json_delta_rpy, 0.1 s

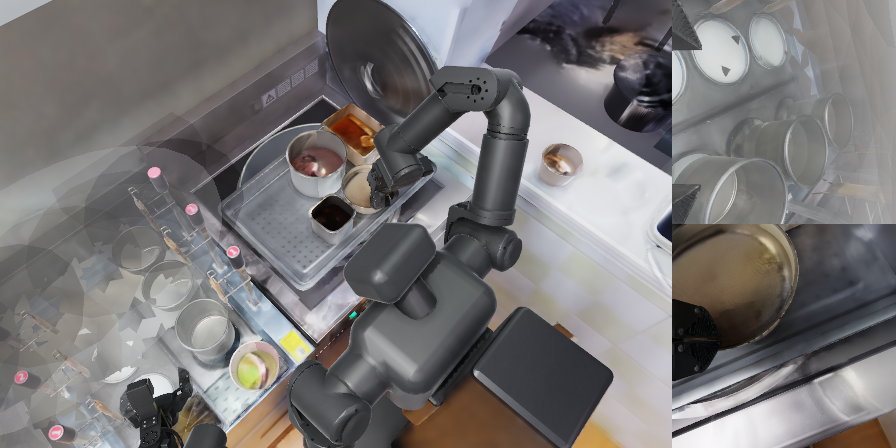R 335 -293 140, 21 -10 -97, -89 38 -23, 3. L 380 439 155, 77 -29 -57, -39 -92 -5, 108. Camera -102 314 1331, 35 -35 -87, -71 -71 0

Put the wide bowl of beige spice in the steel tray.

{"right": {"position": {"x": -0.3, "y": -0.1, "z": -2.1}, "grip": 0.00}}
